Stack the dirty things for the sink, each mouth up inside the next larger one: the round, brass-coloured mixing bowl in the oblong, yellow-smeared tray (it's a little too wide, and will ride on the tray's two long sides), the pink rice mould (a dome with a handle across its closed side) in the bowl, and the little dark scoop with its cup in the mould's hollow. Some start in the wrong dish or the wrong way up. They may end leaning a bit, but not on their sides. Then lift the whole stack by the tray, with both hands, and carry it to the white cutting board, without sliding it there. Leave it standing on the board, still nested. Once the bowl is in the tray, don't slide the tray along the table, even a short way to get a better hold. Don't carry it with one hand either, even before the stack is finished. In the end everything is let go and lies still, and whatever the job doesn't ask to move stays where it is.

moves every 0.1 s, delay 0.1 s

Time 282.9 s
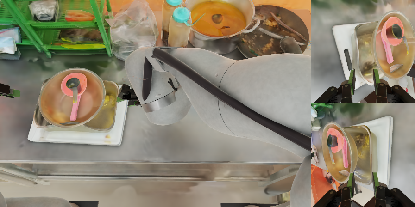C564 R463689342435572523573568493038e551566263 L373689350560578517580445476037e402566270

L502503499
R499502501
R499502501
R499502501
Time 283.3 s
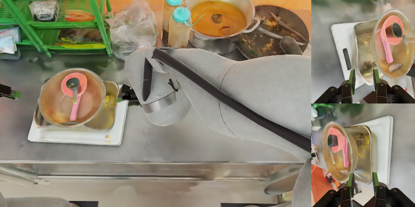C564 R464689342435572523573568493038e551566263 L373690350560578517580444476037e402566270

R499502501
R499502501 L499500501
R499502501 L498500501
R499502501 L498500501
R499502501 L498500501
R499502501
R499502501
R499502501
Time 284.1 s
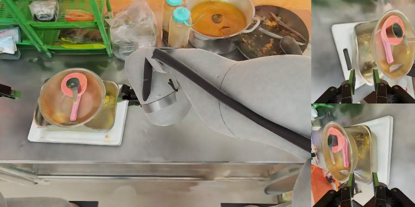C564 R464689342435573522573568493038e551566263 L373690350559579517580445476037e402566270

R499502501
R499501501
R499501502
R499500502
R499499502
R499499502
R499499502
R499499502
hold
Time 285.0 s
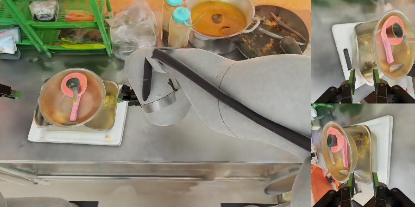C564 R463690342435572522573568493038e551566263 L373690350559579517580445476037e402566270

hold
hold
hold
hold
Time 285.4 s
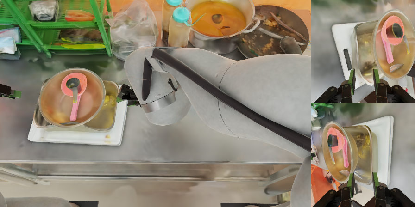C564 R463689342435572522573568493038e551566263 L373690350559579517580445476037e402566270

done
